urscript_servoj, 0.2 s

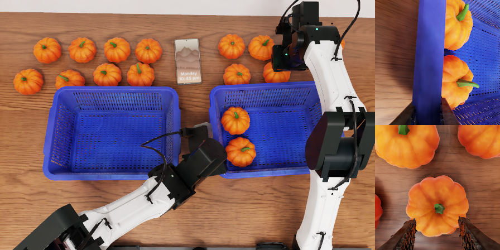R joints 0 135 121 -57 0 -3, 537 -246 89, 32 0 -95, 4 -100 1, 36. L joints -52 89 44 -1 -6 -62, 268 -49 92, 53 -45 -72, 6 -82 56, 17. Camera 46 35 896, 35 -1 -94, 1 -100 1
servoj([0.0078, 2.3572, 2.1143, -1.0011, -0.0013, -0.0437]) # right
rq_move(152) # right
servoj([-0.9141, 1.5496, 0.7740, -0.0213, -0.1090, -1.0744]) # left
rq_move(206) # left

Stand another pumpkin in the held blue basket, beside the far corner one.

servoj([0.0056, 2.3608, 2.1118, -0.9960, -0.0012, -0.0495]) # right
rq_move(153) # right
servoj([-0.9133, 1.5527, 0.7744, -0.0323, -0.1073, -1.0782]) # left
rq_move(255) # left
